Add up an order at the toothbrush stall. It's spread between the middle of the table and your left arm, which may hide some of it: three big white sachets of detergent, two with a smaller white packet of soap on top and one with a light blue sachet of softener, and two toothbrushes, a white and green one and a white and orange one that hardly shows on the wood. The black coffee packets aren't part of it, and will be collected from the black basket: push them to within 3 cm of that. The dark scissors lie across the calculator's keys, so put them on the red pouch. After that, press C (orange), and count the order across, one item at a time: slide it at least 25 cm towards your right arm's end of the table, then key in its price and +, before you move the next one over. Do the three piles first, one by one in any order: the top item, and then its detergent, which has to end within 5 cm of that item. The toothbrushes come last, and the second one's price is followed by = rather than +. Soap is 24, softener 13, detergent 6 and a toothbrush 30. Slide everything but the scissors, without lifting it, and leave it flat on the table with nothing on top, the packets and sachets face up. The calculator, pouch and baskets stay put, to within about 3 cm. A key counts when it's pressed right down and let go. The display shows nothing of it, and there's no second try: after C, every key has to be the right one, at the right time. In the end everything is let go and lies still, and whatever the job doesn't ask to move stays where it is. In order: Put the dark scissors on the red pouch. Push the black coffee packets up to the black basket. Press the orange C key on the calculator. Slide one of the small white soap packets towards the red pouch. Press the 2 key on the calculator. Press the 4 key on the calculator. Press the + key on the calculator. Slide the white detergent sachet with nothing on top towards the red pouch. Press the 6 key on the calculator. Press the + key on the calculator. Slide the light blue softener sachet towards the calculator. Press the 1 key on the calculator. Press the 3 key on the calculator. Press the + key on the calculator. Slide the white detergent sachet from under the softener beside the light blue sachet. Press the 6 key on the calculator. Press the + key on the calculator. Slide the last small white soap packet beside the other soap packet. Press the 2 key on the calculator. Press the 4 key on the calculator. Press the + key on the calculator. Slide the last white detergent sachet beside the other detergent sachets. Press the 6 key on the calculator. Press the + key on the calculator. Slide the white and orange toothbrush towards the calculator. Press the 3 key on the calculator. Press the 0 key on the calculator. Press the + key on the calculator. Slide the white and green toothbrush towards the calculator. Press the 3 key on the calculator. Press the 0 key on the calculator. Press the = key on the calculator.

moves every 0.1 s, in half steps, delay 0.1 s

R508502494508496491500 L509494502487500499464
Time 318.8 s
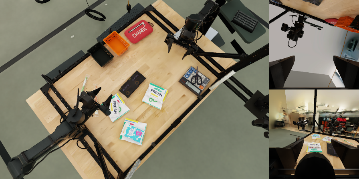C576 R557675341455497411411493545080 L462678292561516578422530555080

R518504486516492479500 L517490505474500498464
R540514474536484457500 L540482509445496498475
R556518465553480442500 L559480513422492499494
R572522460572480441500 L575484519408480500500
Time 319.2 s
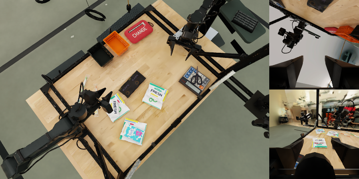C576 R562676337465521409407504537080 L467675294560534572422544544044

R577530460585480445500 L582498523404472504500
R585536463594480459500 L589520521406462511500
R589538465595482470500 L587530523410454516500
R595544473598482487500 L584552514418446522500
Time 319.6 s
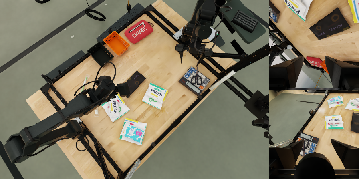C576 R579682330493577436406517531080 L484676298544577546415553493044

R601542478600480500500 L580564513423440528500
R589554492580482510500 L570584504434438537500
R571564502557486514500 L561592499441434541500
R540560507529494510500 L548594506462454530500
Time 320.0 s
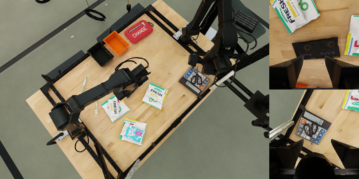C576 R597692327497600492403499524080 L499691300511599512423516439044

R519550509510498504500 L540592515478474518500
R503528506 L531566520492492506500
R500510503 L522544517
L510520509
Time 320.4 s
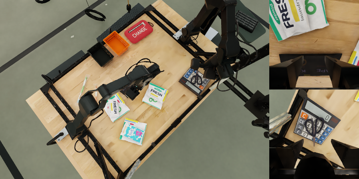C576 R601700327494600499403494522080 L507707302498600499433498425044

L504506504
hold
hold
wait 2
R503516503500500500460
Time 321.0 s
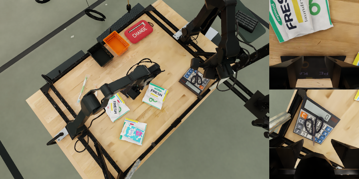C576 R601700328494600500403494522080 L508709303498600499434498425044

R506530505500500500460
R510548507501500499469
R512556508501502499488
R509554508
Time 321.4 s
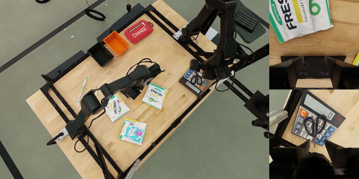C576 R602707329494600500403494522039 L508709303499600499434498425044

R509544505
R504532504
R503524503
R500512500501500501464
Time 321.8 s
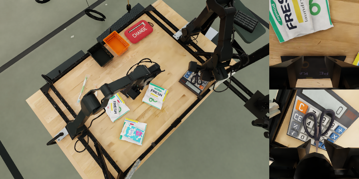C576 R603715330494600501403494522037 L508709303499600499434498425044

R500506500501498501464
R500500500500500500477
R499500501500500500485
R500500500500500500486
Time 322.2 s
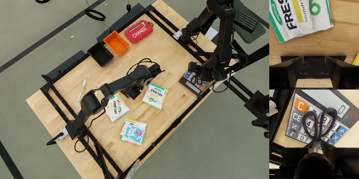C576 R603716330494600501403494522016 L508709303499600499434498425044

R501500501500500500486
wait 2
R499486499
R499474499
R492450490
R485432487
R484440485
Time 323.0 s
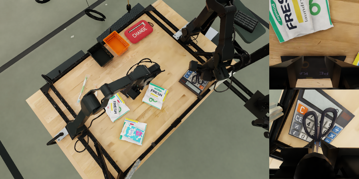C576 R602708328494600501403494523016 L508709303499600499434498425044

R488460489
R495482493
R499494499
hold
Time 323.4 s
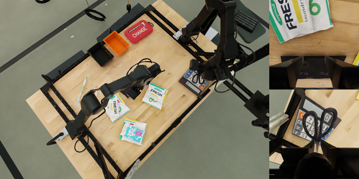C576 R600703327494600501403494523016 L508709303499600499434498425044

hold
R488496513500502500490
R474494525499506499490
R439494550500512497490
R413494569501516496490
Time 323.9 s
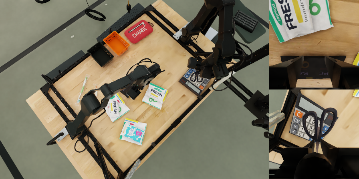C576 R594702332495600501404495527016 L508709303499600499434498425044

R393498579501520496490
R388498579498522496490
R385500582498522496490
R385500582498520496490
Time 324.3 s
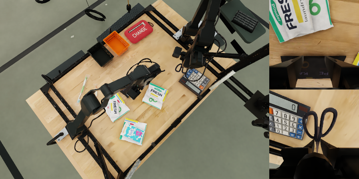C576 R575701345497600501408497539016 L508709303499600499434498425044

R389500589501520496490
R394500593501522496490
R400498598501522496490
R403500604503522497490
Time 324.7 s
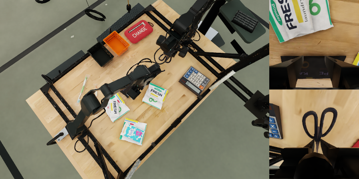C576 R553701363501600501415500553016 L508709303499600499434498425044

R409500609504522496490
R413498613504524496490
R416498616504522496490 L499516501
R419500616504522498490 L497534503
